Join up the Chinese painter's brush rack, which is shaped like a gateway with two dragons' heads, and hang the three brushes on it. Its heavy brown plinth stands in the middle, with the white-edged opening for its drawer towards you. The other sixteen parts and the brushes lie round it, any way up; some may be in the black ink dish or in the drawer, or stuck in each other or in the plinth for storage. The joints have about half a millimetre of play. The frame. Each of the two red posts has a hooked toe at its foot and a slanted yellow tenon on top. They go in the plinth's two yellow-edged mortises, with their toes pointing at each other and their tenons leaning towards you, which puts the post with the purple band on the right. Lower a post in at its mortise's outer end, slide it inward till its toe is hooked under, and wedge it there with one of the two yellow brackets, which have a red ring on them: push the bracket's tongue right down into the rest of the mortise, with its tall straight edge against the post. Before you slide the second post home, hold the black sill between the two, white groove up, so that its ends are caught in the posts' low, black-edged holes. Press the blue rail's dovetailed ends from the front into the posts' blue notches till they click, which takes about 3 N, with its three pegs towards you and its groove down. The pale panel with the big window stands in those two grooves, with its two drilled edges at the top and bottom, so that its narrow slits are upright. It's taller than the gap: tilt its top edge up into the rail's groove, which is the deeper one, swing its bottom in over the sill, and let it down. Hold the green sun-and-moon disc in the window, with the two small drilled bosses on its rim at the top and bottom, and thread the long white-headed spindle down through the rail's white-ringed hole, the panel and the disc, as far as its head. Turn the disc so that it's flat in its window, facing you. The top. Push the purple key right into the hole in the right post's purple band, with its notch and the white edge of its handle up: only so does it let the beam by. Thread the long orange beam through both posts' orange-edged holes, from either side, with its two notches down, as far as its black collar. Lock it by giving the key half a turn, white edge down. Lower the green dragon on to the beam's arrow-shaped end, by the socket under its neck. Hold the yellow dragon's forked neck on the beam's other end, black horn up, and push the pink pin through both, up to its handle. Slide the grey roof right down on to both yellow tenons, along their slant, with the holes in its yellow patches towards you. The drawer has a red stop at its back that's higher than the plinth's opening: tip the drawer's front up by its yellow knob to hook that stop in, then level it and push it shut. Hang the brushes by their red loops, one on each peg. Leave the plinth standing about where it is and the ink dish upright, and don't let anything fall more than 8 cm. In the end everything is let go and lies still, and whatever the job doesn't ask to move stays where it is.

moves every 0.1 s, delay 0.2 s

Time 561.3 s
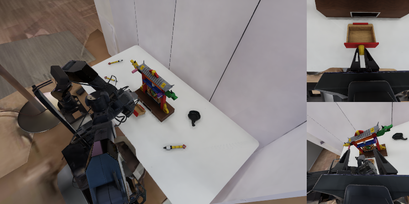C555 R477643362552525582564552444069 L467711379532590529567500426016

L508501499
L509501500
L507501500
L504500501
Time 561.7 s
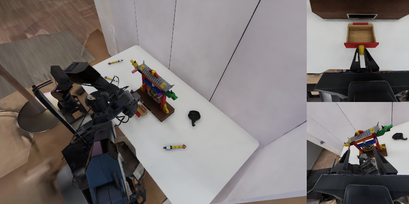C555 R477643362552525582564552444069 L470712378531590529567501425016

hold
hold
hold
hold
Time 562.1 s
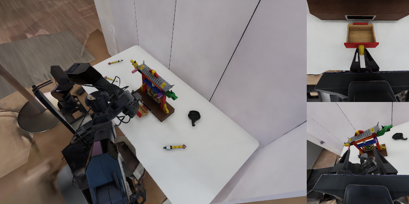C555 R477643362552525582564552444069 L471712379531590529567501425016

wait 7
L502500501
L504501503
L505500505499500500490
L504501506
L505500505
L505501504
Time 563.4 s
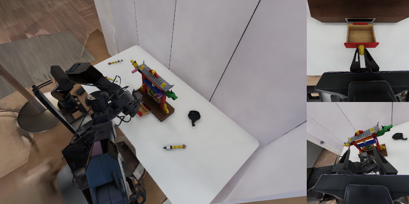C555 R477643362552525582564552444069 L473711380531591529566501425016

L505501504
L504501505
L503501503
hold
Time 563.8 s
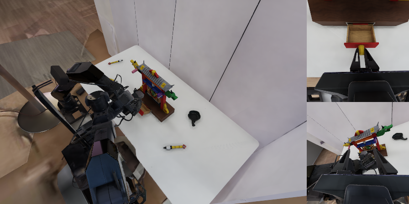C555 R477643362552525582564552444069 L475711382532590528566500425016

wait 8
L501500501
L502501503501500499490
L503501504
L503501504
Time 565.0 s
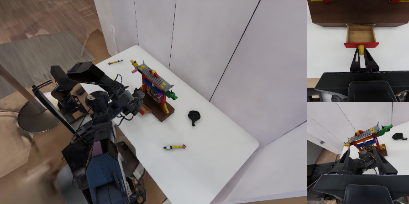C555 R477643362552525582564552444069 L475712382532591528566500425016

L502500501502500497490
L500500499502500496490
L501500499503500495490
L501501499503500496490
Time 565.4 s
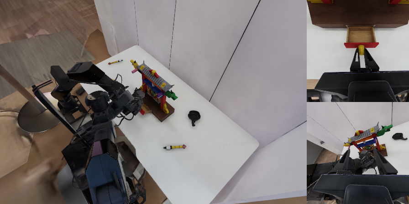C555 R477643362552525582564552444069 L475712383534589530566500425016

L501502499503499496490
L501501499502499496490
L501501499502500495490
L501501499502500495490
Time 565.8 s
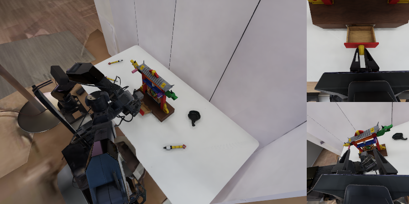C555 R477643362552525582564552444069 L475713382537587533566501424016

L501501499502499495490
L501502500502499496490
L502501500503500496490
L502501500503500496490
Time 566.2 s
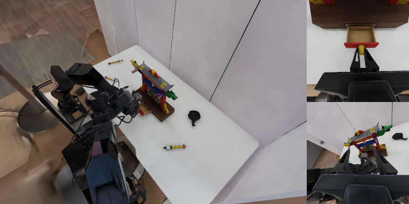C555 R477643362552525582564552444069 L475714382540584535566500424016

L502501500502499496490
L502501500502499496490
L501502500502499496490
L501502500503499495490
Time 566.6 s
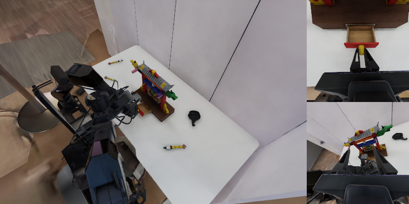C555 R477643362552525582564552444069 L474715382543582538565501424016

L501502500503499495490
L501503501503499496490
L500503500502500497490
L499503499502500497490
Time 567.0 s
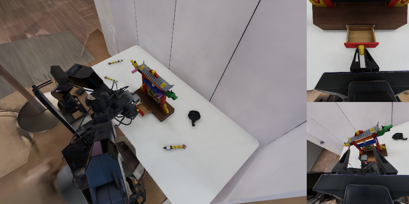C555 R477643362552525582564552444069 L475715382547578541566500425016

L499503499503500497490
L499503499503500497490
L499503499503500497490
L499503499502500497490
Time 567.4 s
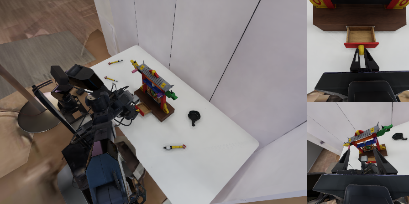C555 R477643362552525582564552444069 L475716382550575543566500425016

L499503499503500497490
L499503499503500497490
L498503499503501498490
L498503499503501498490
